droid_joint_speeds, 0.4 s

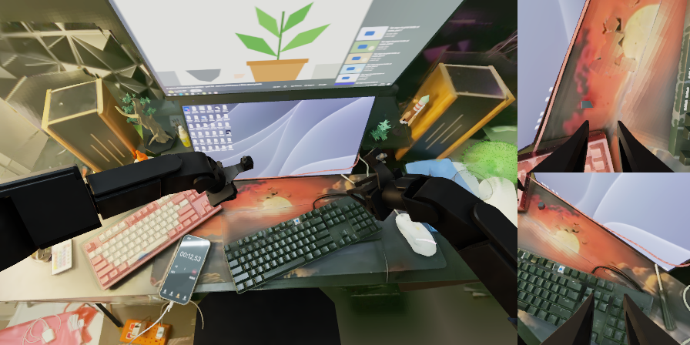R joints 4 36 16 -106 -33 19 49, 461 -205 163, 50 43 -75, 65 -76 0, 28. L joints 40 -33 -78 84 45 -11 -50, 498 103 79, 14 -30 -94, -91 -41 0, 28. Torso joints 0. Base. Camera 218 24 655, 51 0 -86, -1 -100 -1

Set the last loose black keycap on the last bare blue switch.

[0.00, 0.00, 0.00, 0.00, 0.00, 0.00, 0.00, 0.70, 0.02, 0.01, 0.00, -0.20, 0.01, -0.08, 0.08, 0.71, 0.000, 0.000, 0.000, 0.000]
